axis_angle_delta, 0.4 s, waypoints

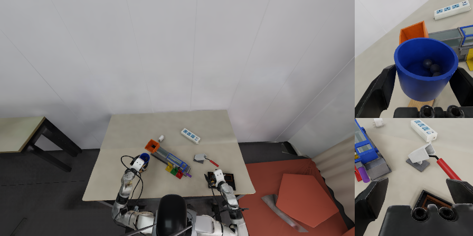R 290 -222 132, 79 38 -47, 43 -90 -1, 81. L 344 223 203, 87 -28 -41, -45 -81 -39, 66. Camera -47 -39 1093, 65 4 -76, 3 -100 -3

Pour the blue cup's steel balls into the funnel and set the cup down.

right position: 0.0 0.0 0.0; rotation: 0.97 0.00 -0.24 0.1; gripper: 8.0
left position: 5.6 1.7 3.7; rotation: 0.97 0.24 0.05 17.6; gripper: 2.5
